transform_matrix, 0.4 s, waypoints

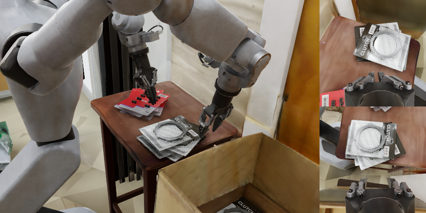R 445 -213 107, -11 27 -96, 92 38 0, 53. L 339 24 97, 19 -32 -93, -81 -59 3, 10. Camera 98 -925 651, 23 83 -50, 96 -26 1
right matrix: -0.367 0.923 -0.112 0.445 0.884 0.384 0.269 -0.213 0.291 0.000 -0.957 0.107; gripper: 0.053
left matrix: 0.559 -0.806 0.195 0.339 -0.742 -0.591 -0.316 0.024 0.370 0.032 -0.928 0.097; gripper: 0.010

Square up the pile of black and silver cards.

right matrix: -0.472 0.873 -0.127 0.446 0.845 0.488 0.219 -0.193 0.253 -0.004 -0.967 0.086; gripper: 0.048
left matrix: 0.551 -0.822 0.147 0.328 -0.785 -0.570 -0.243 0.011 0.283 0.018 -0.959 0.080; gripper: 0.005
